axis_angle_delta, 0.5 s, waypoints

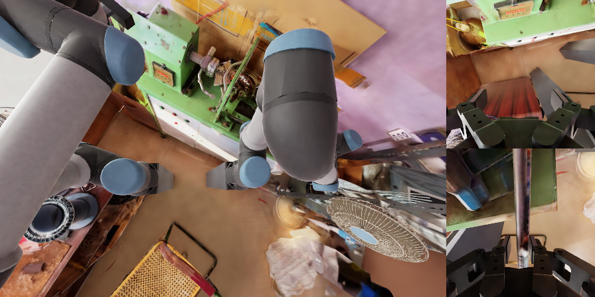R 34 -503 74, -23 20 -95, -66 -75 0, 25. L 332 234 318, 2 -2 -100, -65 -76 0, 85. Camera -33 26 828, 20 -21 -96, -4 -98 20

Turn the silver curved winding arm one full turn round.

right position: 0.7 -1.8 3.9; rotation: 0.18 -0.04 0.98 1.2; gripper: 8.5
left position: 1.1 -4.4 -0.2; rotation: -0.50 -0.65 0.58 3.9; gripper: 1.2
